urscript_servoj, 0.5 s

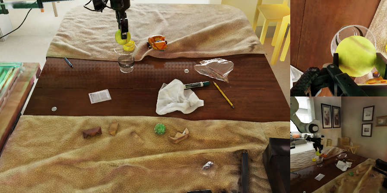R joints 30 15 -2 -121 3 138 10, 516 276 188, 2 4 -100, -28 96 4, 58. Camera 661 -840 834, -4 75 -66, 100 5 0
servoj([0.5176, 0.2629, -0.0370, -2.1121, 0.0493, 2.4046, 0.1787])
rq_move(89)

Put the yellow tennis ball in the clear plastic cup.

servoj([0.5421, 0.3337, -0.0457, -2.0426, 0.0138, 2.3654, 0.2406])
rq_move(202)
